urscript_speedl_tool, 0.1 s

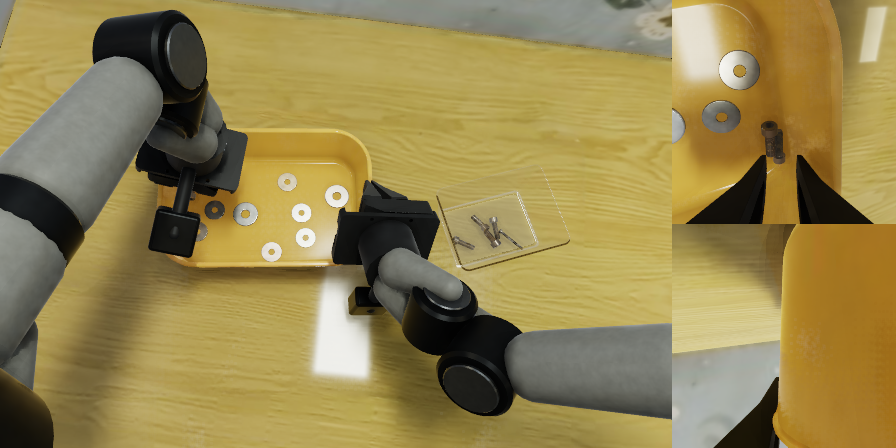R 75 591 215, -10 57 82, -99 -13 -2, 3. L -136 611 234, -26 96 4, -96 -27 13, 19. Camera 656, 6 96 28, 100 -6 0

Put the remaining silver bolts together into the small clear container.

speedl(in_tool([0.000, 0.000, 0.000, 0.00, 0.00, 0.00]), a=5) # right
rq_move(255) # right
speedl(in_tool([0.003, -0.004, 0.016, 0.00, 0.00, 0.00]), a=5) # left
rq_move(204) # left
